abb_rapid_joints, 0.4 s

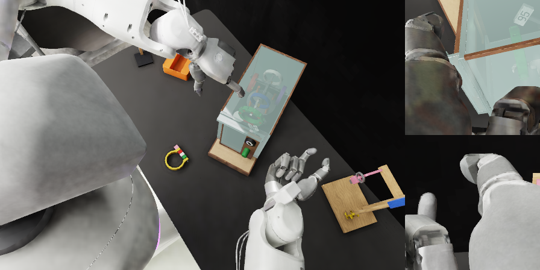R joints 45 -58 29 101 82 -2 12, 545 -222 262, 93 5 38, -21 -76 61, 36, tips -50 -70 196, -47 -113 195, -23 -75 100, -5 -78 94, 15 -85 83. L joints 120 -43 -33 99 -102 14 7, 477 83 263, 12 2 -99, 72 -69 7, 93, tips -56 48 198, -57 155 196, -17 76 102, 2 79 96, 21 80 84. Camera 180 -208 948, 24 29 -93, 77 -64 0
T_ROB_R: MoveAbsJ [45.1,-57.6,29.3,101.4,82.4,-2.3,12.4], vmax, fine, tool0;
T_ROB_R: g_MoveTo 36.0;
T_ROB_R: Set_thumb [-50.3,-69.9,196.3];
T_ROB_R: Set_index [-46.6,-112.9,195.3];
T_ROB_R: Set_middle [-23.2,-74.9,99.7];
T_ROB_R: Set_ring [-4.6,-78.3,94.3];
T_ROB_R: Set_little [15.1,-85.0,83.3];
T_ROB_L: MoveAbsJ [120.1,-43.1,-32.9,99.3,-102.4,13.7,6.9], vmax, fine, tool0;
T_ROB_L: g_MoveTo 92.6;
T_ROB_L: Set_thumb [-56.1,48.0,198.4];
T_ROB_L: Set_index [-57.0,155.4,196.1];
T_ROB_L: Set_middle [-16.9,76.4,102.2];
T_ROB_L: Set_ring [1.9,78.6,95.7];
T_ROB_L: Set_little [21.4,80.3,84.3];

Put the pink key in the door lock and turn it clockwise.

T_ROB_R: MoveAbsJ [43.6,-56.0,36.8,93.6,111.2,-9.3,9.5], vmax, fine, tool0;
T_ROB_R: g_MoveTo 38.3;
T_ROB_R: Set_index [-46.6,-112.7,195.3];
T_ROB_L: g_MoveTo 94.9;
T_ROB_L: Set_thumb [-56.0,48.3,198.5];
T_ROB_L: Set_index [-56.8,155.0,196.2];
